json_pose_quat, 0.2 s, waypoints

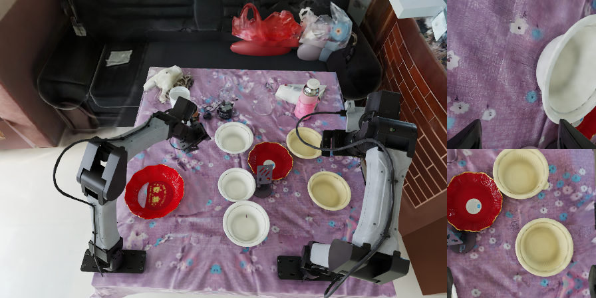R 270 -354 318, 48 1 -88, 0 -100 -1, 98. L 416 56 100, 28 -44 -85, 38 -76 52, 57. Camera -155 -43 948, 54 2 -84, 4 -100 0
{"right": {"position": [0.270, -0.354, 0.318], "rotation": [0.004, -0.969, 0.000, -0.246], "gripper": 0.098}, "left": {"position": [0.416, 0.056, 0.100], "rotation": [0.255, 0.935, 0.230, 0.088], "gripper": 0.057}}

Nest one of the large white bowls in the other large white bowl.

{"left": {"position": [0.428, 0.033, 0.104], "rotation": [0.288, 0.923, 0.242, 0.083], "gripper": 0.056}}
